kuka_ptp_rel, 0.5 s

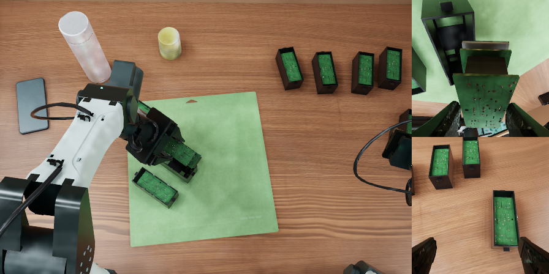R joints -30 71 31 1 -10 -10, 312 -402 123, 75 -23 -62, -29 -96 0, 75. L joints -9 100 67 -54 33 -58, 297 110 115, -4 -53 -85, 76 -57 32, 34. Camera 45 49 863, 35 -1 -94, -2 -100 1

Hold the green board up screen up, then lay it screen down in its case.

R: PTP_REL {A1 -5.37, A2 8.60, A3 2.85, A4 5.12, A5 -3.42, A6 -2.19}
R: GRIP(75.6)
L: PTP_REL {A1 0.01, A2 -0.24, A3 0.15, A4 0.06, A5 -0.19, A6 0.10}
L: GRIP(22.9)
